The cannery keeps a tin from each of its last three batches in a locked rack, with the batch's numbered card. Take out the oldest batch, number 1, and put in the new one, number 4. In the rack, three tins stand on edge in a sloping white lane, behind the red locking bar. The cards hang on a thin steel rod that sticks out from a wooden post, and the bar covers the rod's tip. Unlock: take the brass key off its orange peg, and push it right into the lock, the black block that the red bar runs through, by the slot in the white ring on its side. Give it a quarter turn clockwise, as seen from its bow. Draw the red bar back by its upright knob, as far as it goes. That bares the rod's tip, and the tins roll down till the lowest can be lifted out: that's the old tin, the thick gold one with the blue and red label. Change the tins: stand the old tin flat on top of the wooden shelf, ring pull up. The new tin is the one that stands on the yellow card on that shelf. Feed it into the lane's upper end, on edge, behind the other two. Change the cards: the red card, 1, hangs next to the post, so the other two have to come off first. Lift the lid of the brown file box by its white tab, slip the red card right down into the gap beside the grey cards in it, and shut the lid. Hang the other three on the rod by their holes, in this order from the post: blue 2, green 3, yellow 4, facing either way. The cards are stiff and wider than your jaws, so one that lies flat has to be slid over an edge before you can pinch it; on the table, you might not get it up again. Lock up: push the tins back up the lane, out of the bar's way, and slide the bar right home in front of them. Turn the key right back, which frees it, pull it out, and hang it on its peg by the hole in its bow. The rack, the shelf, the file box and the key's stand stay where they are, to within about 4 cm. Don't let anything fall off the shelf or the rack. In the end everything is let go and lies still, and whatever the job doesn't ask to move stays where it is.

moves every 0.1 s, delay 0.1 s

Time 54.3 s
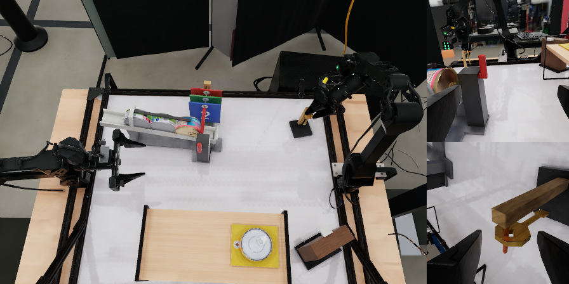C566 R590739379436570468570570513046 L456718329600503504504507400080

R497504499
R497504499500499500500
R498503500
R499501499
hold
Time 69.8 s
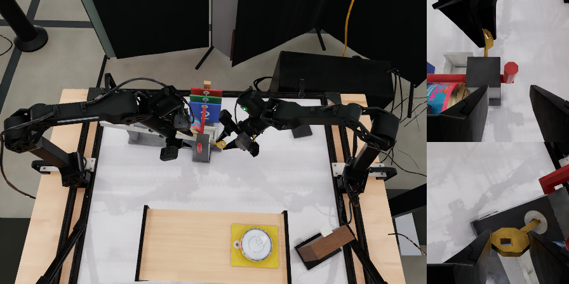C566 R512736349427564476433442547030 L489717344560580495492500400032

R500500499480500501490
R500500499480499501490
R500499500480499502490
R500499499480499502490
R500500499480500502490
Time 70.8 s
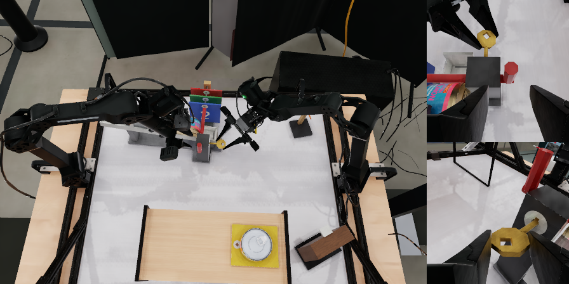C566 R512735349425533443436480574030 L489717344560580495492500400032

R501500499487500500490
R501500500489500501490
R500499500489499501490
R500499500490499501490
R500500500490500501490
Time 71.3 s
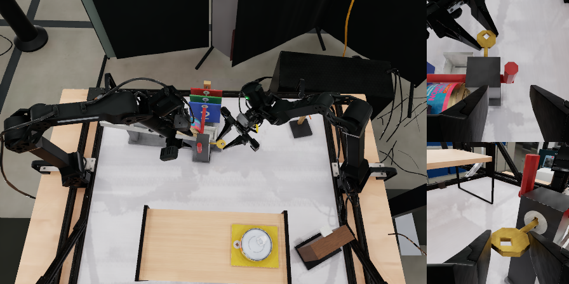C566 R512735349424519438436495577030 L489717344560580495492500400032

R501500500491500501490
R501500500492500500490
R500500500496500500490
hold
hold
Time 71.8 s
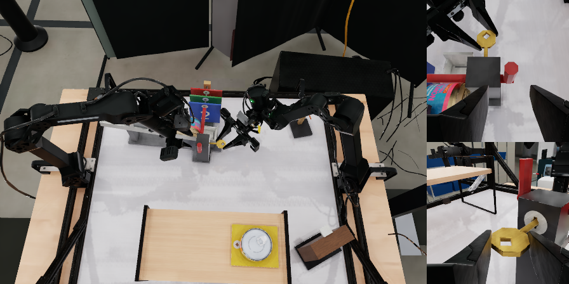C566 R512735349424510436436504577030 L489717344560580495492500400032

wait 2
R500499500500500500514 L504503499
R500499500500500500513 L508507498
R500500500500500500511 L511510497
L511511497
L510510498
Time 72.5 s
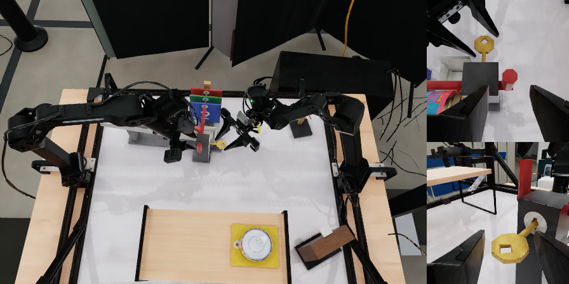C566 R512734349424510436436504577041 L492719343560580495492500400032

R505500504 L508509499
R510498507 L507509499
R512496509 L507509500
R511497508 L507509499
R510498507 L504506499
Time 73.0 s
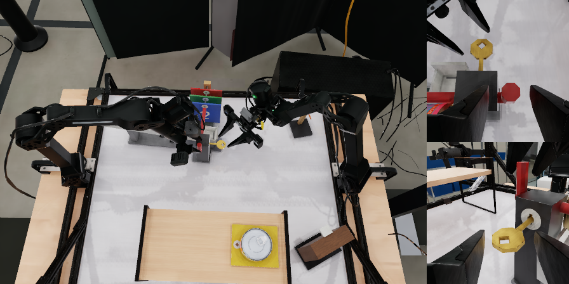C566 R515733352424510436436504577041 L496724342560580495492500400032

R509498507 L501503499
R509496501500501497500
R509494494501502494500
R508494489501502493500 L499501501500499500468
R507496489501503493500 L499501501500499500468
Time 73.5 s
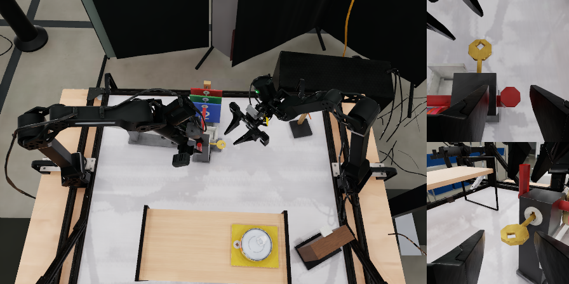C566 R520731352423515437438507578041 L497725342560580495492500400026

R506497488501503493500 L500500500500500500481
R505496487501503493500 L500500500500500500487
R504496487501503494500 L500500500500500500487
R504497487501503494500 L500500500500500500487
R504497487501503493500
